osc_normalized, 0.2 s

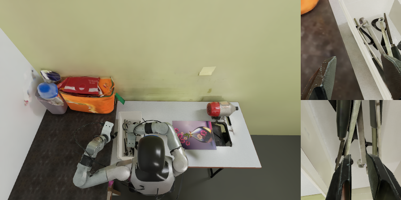R 245 130 113, 21 13 -97, 3 99 14, 17. L 235 245 189, 69 -20 -70, -32 -95 -4, 53. Camera -152 21 1124, 56 -1 -83, 0 -100 1

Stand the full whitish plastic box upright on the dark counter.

[-0.010, -0.041, 0.063, 0.030, -0.019, 0.003, 0.59, 0.031, -0.016, -0.021, 0.009, 0.017, -0.002, -0.27]
